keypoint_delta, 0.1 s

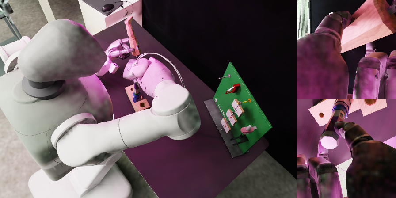R -53 947 656, 22 94 24, 70 2 -71, 21, tips -47 -81 197, -44 -111 197, -26 -78 97, -6 -81 91, 13 -87 80. L -67 915 844, 90 -29 -33, 38 18 91, 37, tips -52 75 194, -53 124 195, -28 80 95, -8 83 91, 11 89 81. Camera 1156, 0 86 51, 100 0 0

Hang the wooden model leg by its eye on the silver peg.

R500509500515500485485500515t500500500i500500500 L500500500486494466514507533t500500500i500500500m500500500r500500500
